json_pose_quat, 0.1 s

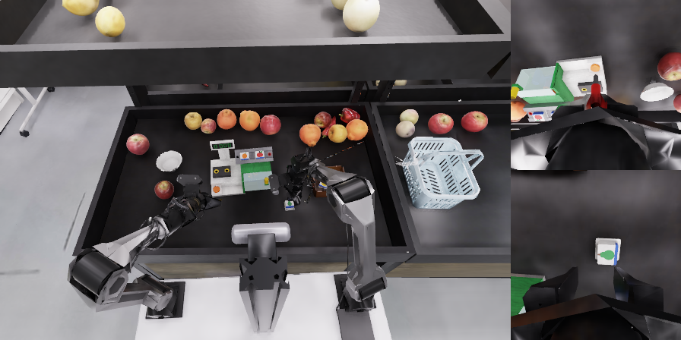R 369 -131 86, 5 11 -99, -99 -9 -6, 43. L 304 180 205, 62 -7 -78, 10 100 -2, 12. Camera -160 -4 1084, 54 0 -84, -3 -100 -2
{"right": {"position": [0.369, -0.131, 0.086], "rotation": [0.056, -0.737, 0.673, 0.020], "gripper": 0.043}, "left": {"position": [0.304, 0.180, 0.205], "rotation": [0.328, 0.043, 0.943, -0.024], "gripper": 0.012}}

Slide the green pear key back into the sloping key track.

{"right": {"position": [0.355, -0.133, 0.062], "rotation": [0.030, -0.733, 0.678, 0.051], "gripper": 0.044}, "left": {"rotation": [0.327, 0.044, 0.944, -0.023], "gripper": 0.000}}
